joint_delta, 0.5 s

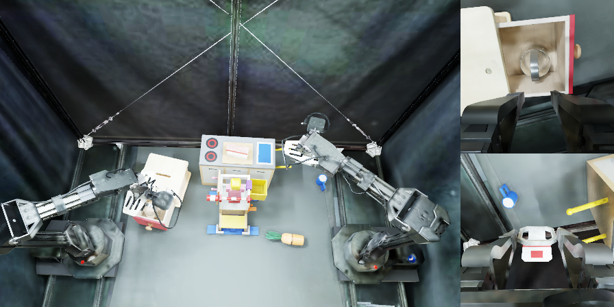R joints -42 -5 9 -14 86 67, 257 -252 233, 19 -17 -97, 30 95 -10, 47. L joints 34 -21 39 2 72 50, 140 293 149, 2 3 -100, -95 31 -1, 29. Camera -214 14 1245, 44 -1 -90, 2 -100 2

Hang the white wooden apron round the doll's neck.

R552517452404551381455 L525528541482419483499
